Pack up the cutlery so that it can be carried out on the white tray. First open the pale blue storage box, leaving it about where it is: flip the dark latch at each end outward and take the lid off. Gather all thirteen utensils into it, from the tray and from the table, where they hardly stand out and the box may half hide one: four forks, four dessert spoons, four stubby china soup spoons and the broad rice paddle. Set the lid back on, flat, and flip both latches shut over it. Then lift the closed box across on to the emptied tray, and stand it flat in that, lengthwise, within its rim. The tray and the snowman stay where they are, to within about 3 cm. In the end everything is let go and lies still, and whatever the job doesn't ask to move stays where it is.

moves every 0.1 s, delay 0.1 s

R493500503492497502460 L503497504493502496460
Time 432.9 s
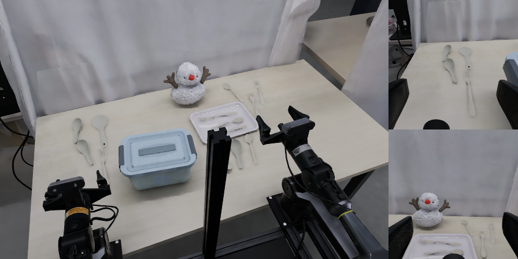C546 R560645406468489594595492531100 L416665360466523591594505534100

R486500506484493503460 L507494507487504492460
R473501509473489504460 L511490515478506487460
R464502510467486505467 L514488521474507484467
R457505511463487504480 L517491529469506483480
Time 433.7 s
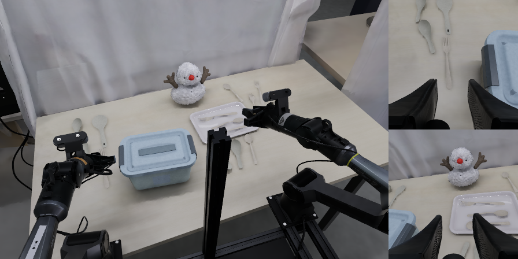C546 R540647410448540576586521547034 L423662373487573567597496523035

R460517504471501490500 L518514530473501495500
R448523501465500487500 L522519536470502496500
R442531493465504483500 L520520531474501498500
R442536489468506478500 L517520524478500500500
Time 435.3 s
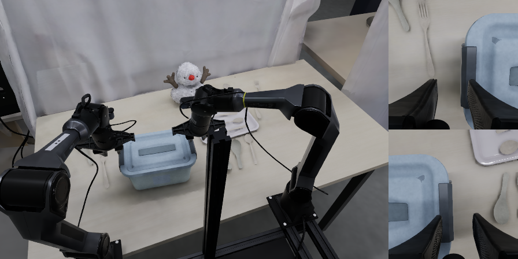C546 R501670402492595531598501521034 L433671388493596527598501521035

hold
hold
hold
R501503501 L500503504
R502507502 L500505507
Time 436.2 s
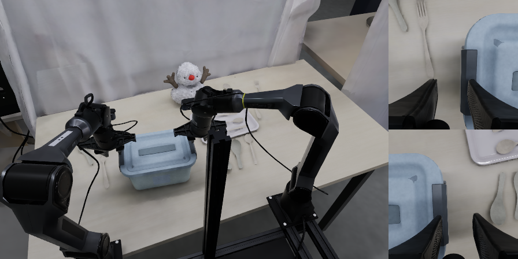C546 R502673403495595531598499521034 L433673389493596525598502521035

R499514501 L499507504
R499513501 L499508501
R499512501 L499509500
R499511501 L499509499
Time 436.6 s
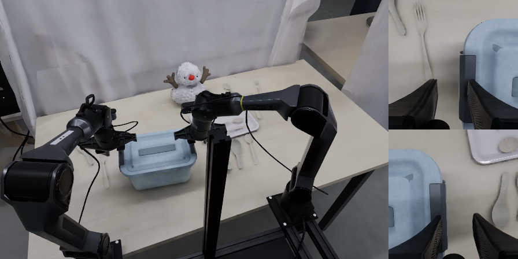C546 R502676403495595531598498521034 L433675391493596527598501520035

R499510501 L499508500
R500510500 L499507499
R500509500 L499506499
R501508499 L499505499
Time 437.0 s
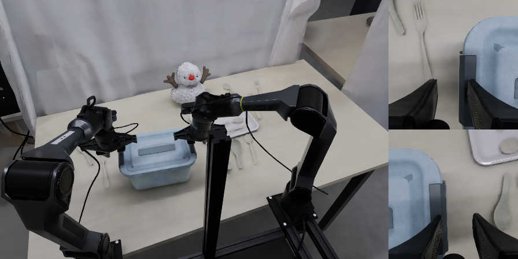C546 R502677403494595532598499521034 L433676391493596527598501520035

R501509499 L499505500
R501509499 L499505500
R501509499 L499505499
R501509499 L499505499
R501509499 L499505499
R501509499 L499505499
R501510499 L499505499
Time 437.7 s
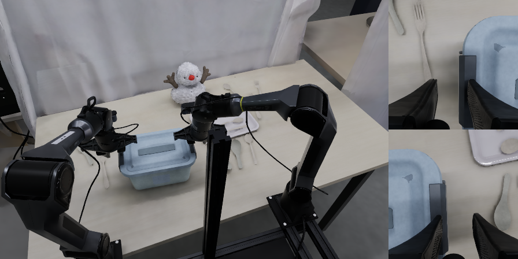C546 R502677403494595532598499521034 L433676391493596527598501520035

R500500500500500500500 L500500500
hold
hold
hold
hold
hold
hold
hold
hold
hold
hold
hold
hold
L500501500
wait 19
R501502500 L499501499
R502504499499501500500 L498502498
R506504500 L495503497
R508505501 L493503497
R511506501 L490505496
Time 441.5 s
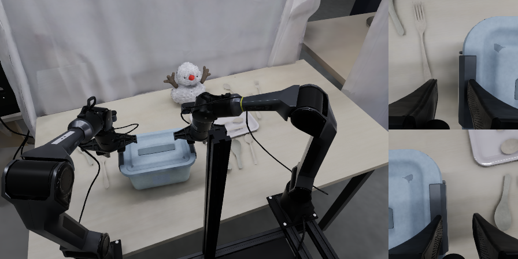C546 R502677403493594532598500521034 L433676391493596527598501521035

R514508502 L488506495
R515510502 L486508495
R515512501 L485510494
R515513501499500497500 L486512493
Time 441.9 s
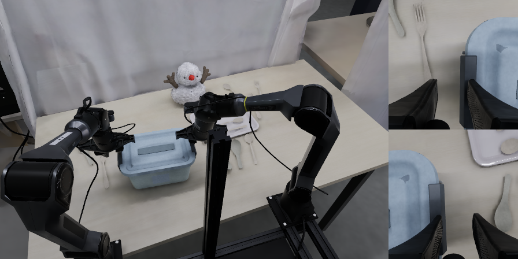C546 R503677404491594532598503520034 L431676391495596529598499521035

R515515501499500496500 L488514493
R512514500499500497500 L490515492
R507512499 L493516492
R505503501 L492514492497502501500
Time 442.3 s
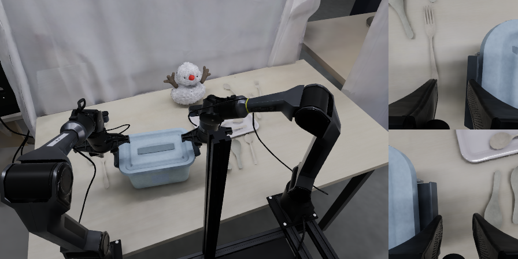C546 R508681404496595531598498519034 L426677391493595530597500523035

R506497503501499503500 L492509492498502500500
R506490504502498503500 L493499493
R506482504502498503500 L493488496
R502474503502499504500 L497479499
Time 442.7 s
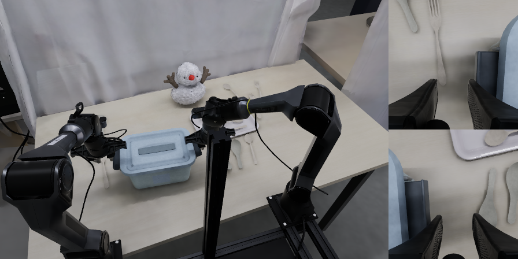C546 R511683405497595530598497519034 L424681388493596526598502521035

R499469501501499503500 L501471501
R498468500501500503500 L512472505502501500495
R498470500 L522478507501501499495
R504472500501506503500 L533486508500500499500
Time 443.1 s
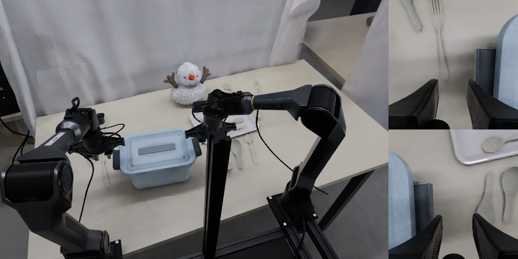C546 R511676405496595531598498520034 L425676388493597524598502521032

R510473501500512503500 L537493508498500499500
R525487502499514503500 L531497507
R539501503498514503500 L524497506499500500500
R553516504497509502500 L513495505
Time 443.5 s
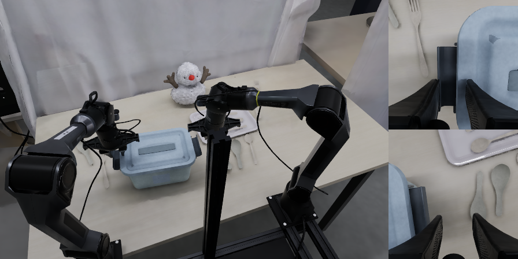C546 R516672405499595530599498510034 L436676390495598520598501520030

R560524505497504502500 L506493504
R560526506498498503511 L501493503
R560526507498495504511 L500493503
R558529507499494504506 L500493503
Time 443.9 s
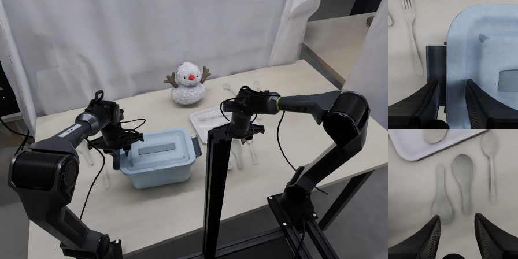C546 R537682406503597524600496503041 L438676391495598519598501521030

R555532508500493503500 L500493503
R539537507501494503500 L500494502
R523539507503495503500 L500496501
R508525507504497503500 L500497500
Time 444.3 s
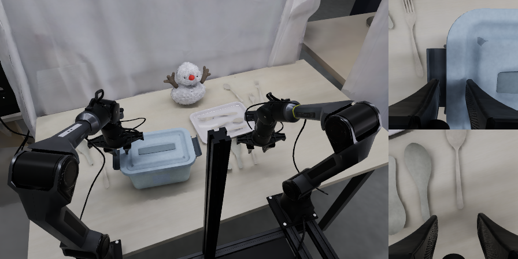C546 R555694407501598519600497508044 L438675391494598520598502520030

R501511507504499503500 L500498500
R498500506503499502500
R498498505503499502500
R498498504
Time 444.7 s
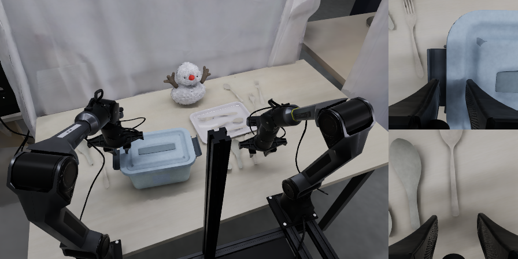C546 R557699408500598520600498510044 L438675391494598521598501520030

R498498504
R498498503
R499498501
hold
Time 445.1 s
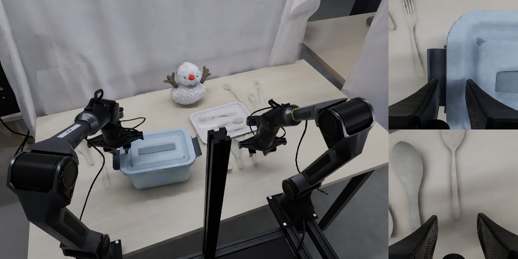C546 R557699408499598521599499510044 L438675391494598521598501520030

hold
hold
hold
hold
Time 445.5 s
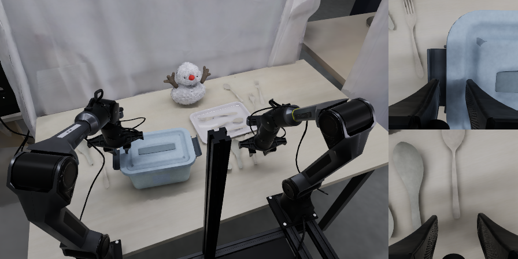C546 R557699408498598522599499510044 L438675391494598521598501520030

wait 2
R499516504 L500507502
R497531507 L500513504
R497536507 L500515504
R499533506 L500517503
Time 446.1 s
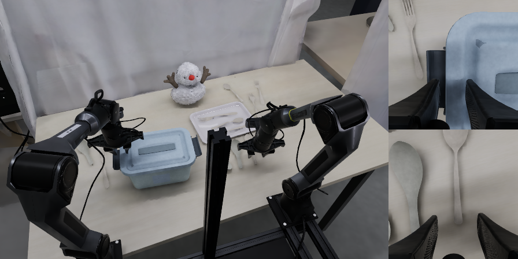C546 R556704410498597522599500510044 L438675392495597522598501520030

R500523504 L499513501
R500516502 L499510500
R501510500 L499508500
R501506499 L499508500
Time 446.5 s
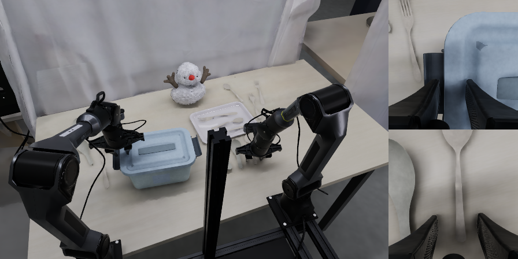C546 R555711411497597523599500510044 L438677393495597522598501520030

R502505498 L499507500
R502505498 L499507499
R501505498 L499506499
R501505498 L499504500
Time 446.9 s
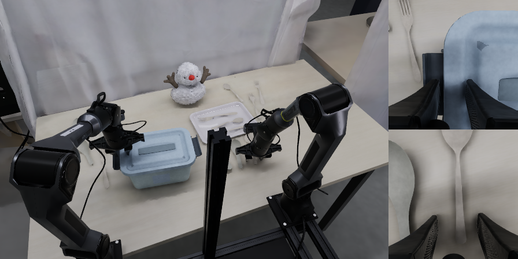C546 R555711411497597524600501510044 L438678393495598521598501520030

R502505498498500499460 L500502500500500500470
R502505498498500498460 L500502500499500500470
R501505497498500498470 L500502499499500500484
R500504497498500499490 L500502499499500500484
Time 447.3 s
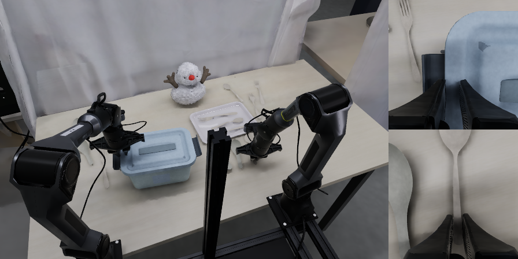C546 R556711412498597524600500509010 L438679393495597522598501520017

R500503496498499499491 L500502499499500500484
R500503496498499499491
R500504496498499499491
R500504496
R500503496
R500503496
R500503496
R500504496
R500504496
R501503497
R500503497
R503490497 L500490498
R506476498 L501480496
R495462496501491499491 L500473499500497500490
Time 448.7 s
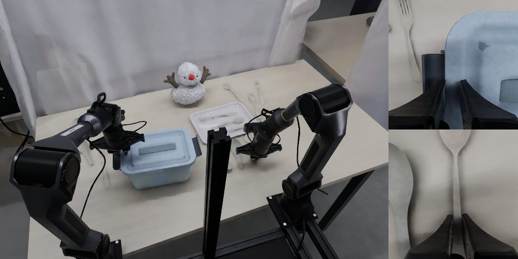C546 R556710411498597523599500510010 L438678393494598521598501520017

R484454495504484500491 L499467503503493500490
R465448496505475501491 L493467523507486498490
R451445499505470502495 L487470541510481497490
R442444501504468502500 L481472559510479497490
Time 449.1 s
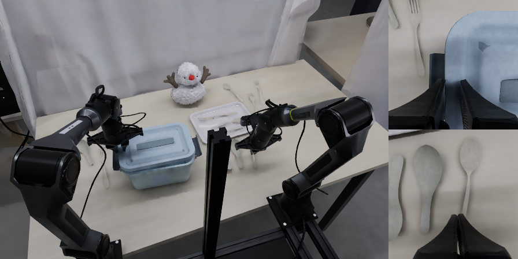C546 R550696410494596526596499529000 L437673395493598519596501529017

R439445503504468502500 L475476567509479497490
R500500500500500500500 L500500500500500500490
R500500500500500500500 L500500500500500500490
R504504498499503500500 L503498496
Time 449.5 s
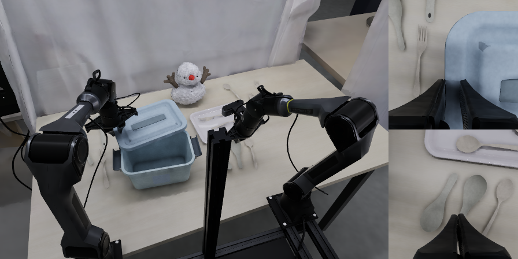C546 R538686411486596526587500550000 L432672407491597521590499544017

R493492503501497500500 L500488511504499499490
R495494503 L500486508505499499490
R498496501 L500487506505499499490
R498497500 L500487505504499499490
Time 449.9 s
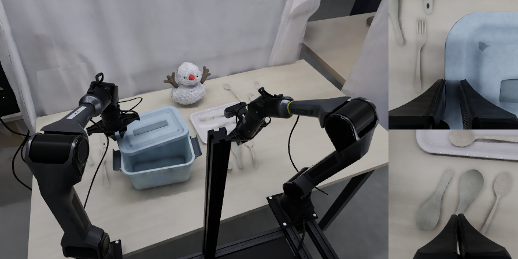C546 R538686411486595526587500549000 L433673406491598519591501542017

R499497500 L500487505504499499490
R499497500 L500488505504500500490
L501491502
L501494501
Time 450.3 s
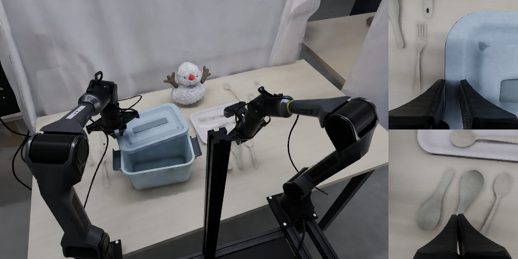C546 R538686411486596526587500549000 L433671407491597521591499542017

L501496500
L500498500
hold
hold
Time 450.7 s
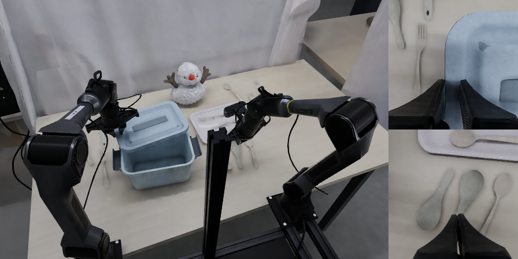C546 R538686411486596526587500549000 L433670407491597522591499542017

hold
R513506495500506500540 L500488498
R526511490499512500540 L501476496
R541519484497519499534 L499472501502495500490
R549522483497525499514 L497475507504492501490
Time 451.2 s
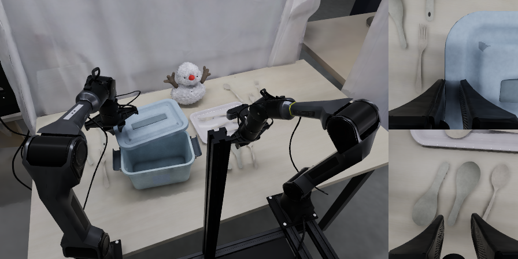C546 R543688409489596524590499544036 L433666407491597523590498543017

R540524488497526500500 L489486528507487500490
R528525492498525500500 L482494546509484500490
R514516498500517501500 L475509563506486498490
R507509501501510501500 L469520573504488498490
